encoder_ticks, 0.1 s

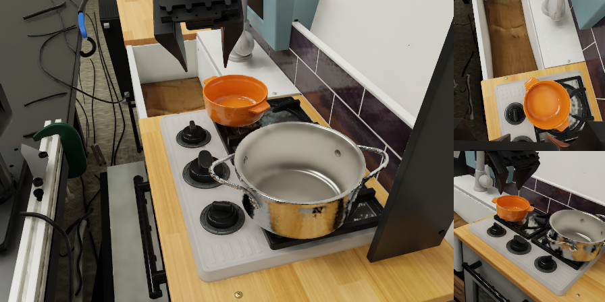R joints -11 89 81 -77 -32 -90, 293 -3 138, 17 50 -85, 98 -19 8, 45. Camera 210 -445 343, 19 77 -61, 97 -24 0
1926,3062,2971,1175,1688,1030,45

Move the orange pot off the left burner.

1951,3038,2887,1251,1690,1060,45
